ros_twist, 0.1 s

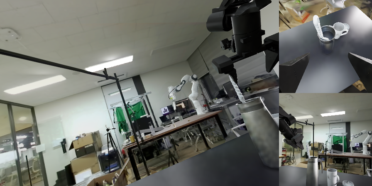R 436 28 312, 62 -19 -76, -33 -94 -3, 86. Camera 19 386 292, 98 -3 20, 4 -94 -34

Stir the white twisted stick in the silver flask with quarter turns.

twist: {linear: {x: 0.072, y: 0.052, z: -0.065}, angular: {x: -0.15, y: 0.07, z: -0.37}}
gripper: {position: 0.086}
